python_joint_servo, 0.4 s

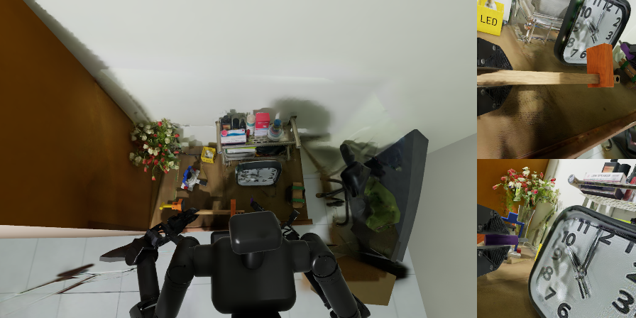R joints 58 -26 11 -135 -66 7 18, 225 -48 170, 74 65 -15, 12 -35 -93, 13. L joints 51 22 37 -115 -22 -55 -50, 203 260 128, 50 -66 -56, -71 5 -70, 18. Camera 72 40 1344, 33 -1 -94, -4 -100 0
right.servo_j([1.014, -0.450, 0.194, -2.363, -1.158, 0.118, 0.310])
right.gripper.move(0.013)
left.servo_j([0.885, 0.389, 0.649, -2.013, -0.375, -0.958, -0.870])
left.gripper.move(0.018)

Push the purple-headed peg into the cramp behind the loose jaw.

right.servo_j([1.110, -0.448, 0.188, -2.315, -1.610, 0.236, 0.495])
right.gripper.move(0.000)
left.gripper.move(0.000)
